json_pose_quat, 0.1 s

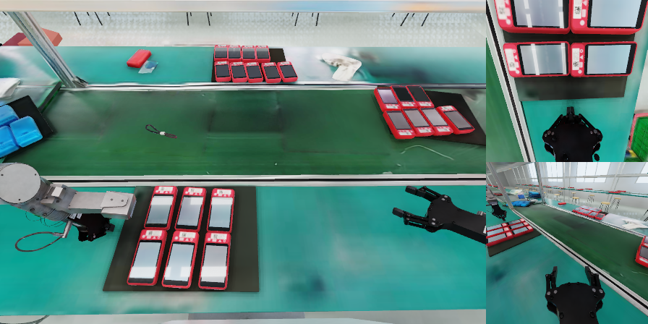R 298 -361 105, 64 66 -39, 71 -70 0, 70. L 263 352 22, 0 -13 -99, -100 1 0, 0. Camera 103 21 560, 56 -1 -83, -1 -100 1
{"right": {"position": [0.298, -0.361, 0.105], "rotation": [0.214, -0.769, -0.323, -0.509], "gripper": 0.070}, "left": {"position": [0.263, 0.352, 0.022], "rotation": [0.046, 0.701, -0.711, 0.046], "gripper": 0.000}}

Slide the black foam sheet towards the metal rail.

{"right": {"position": [0.298, -0.360, 0.105]}, "left": {"position": [0.261, 0.351, 0.018], "rotation": [0.038, 0.703, -0.709, 0.038]}}
